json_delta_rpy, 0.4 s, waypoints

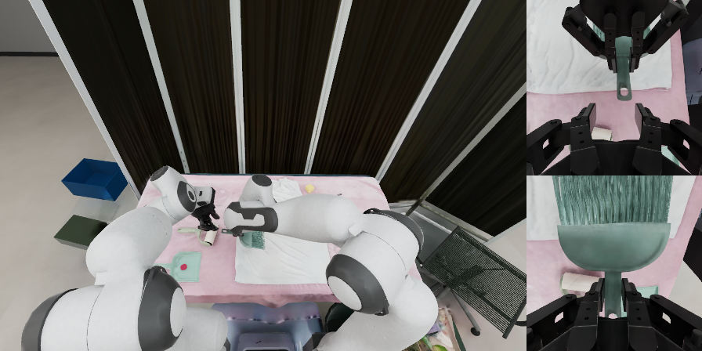R 388 149 193, -4 32 -95, -100 -6 2, 19. L 395 232 242, 4 -41 -91, -100 -4 -3, 45. Camera -129 33 1085, 69 1 -73, 3 -100 1

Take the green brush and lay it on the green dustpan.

{"right": {"position": {"x": 7.7, "y": 11.7, "z": -5.1}, "rotation": {"roll": 1.1, "pitch": -1.0, "yaw": 0.2}, "grip": 0.00}, "left": {"position": {"x": 0.3, "y": -3.4, "z": 5.6}, "rotation": {"roll": -0.4, "pitch": 1.6, "yaw": 0.5}, "grip": 0.52}}
